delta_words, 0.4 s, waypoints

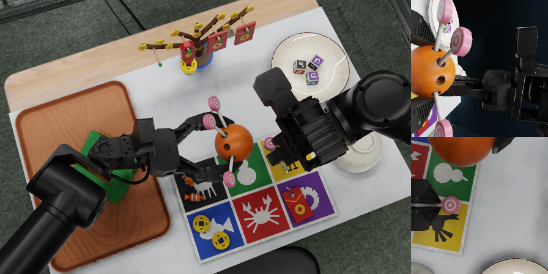R 152 810 182, -7 100 4, 87 4 50, 5. L 59 757 194, 96 21 18, 18 0 -98, 76. Camera 877, 0 96 26, 100 0 0

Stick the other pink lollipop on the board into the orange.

R right 1 up 55 away 3 tipaway 7 ccw 14 tipleft 9 close 5 L tipaway 0 close 41
